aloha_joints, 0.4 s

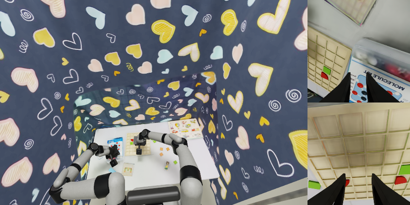R joints -63 1 -83 -61 -41 -20 -56, 474 81 44, 19 1 -98, 10 99 3, 36. L joints -33 75 -46 -104 -52 -47 -28, 381 259 79, 14 -35 -93, -29 88 -37, 21. Camera -87 -1 1164, 67 -4 -74, -8 -100 -1
[-0.576, 1.313, -0.802, -1.823, -0.907, -0.814, -0.496, 0.24, -1.101, 0.024, -1.454, -1.060, -0.719, -0.344, -0.972, 0.40]

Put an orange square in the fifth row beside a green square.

[-0.576, 1.313, -0.802, -1.823, -0.907, -0.814, -0.496, 0.24, -1.146, 0.203, -1.494, -1.205, -0.633, -0.329, -0.961, 0.43]
